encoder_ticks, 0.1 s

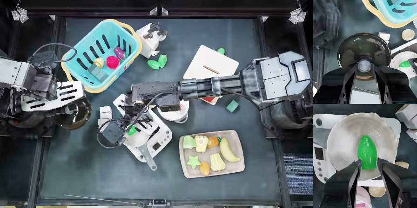R joints 2 36 -25 8 68 -48, -56 85 81, -15 15 -98, 67 74 1, 24. L joints -8 -29 35 0 83 -114, -34 263 198, 0 0 -100, 26 -97 0, 23. Camera -187 16 799, 27 -1 -96, 0 -100 1
2075,2457,1764,2145,2825,1505,24,1958,1722,2447,2049,2994,755,23

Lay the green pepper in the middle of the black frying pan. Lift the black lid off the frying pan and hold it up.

2081,2471,1763,2151,2828,1505,36,1958,1722,2447,2050,2994,755,9
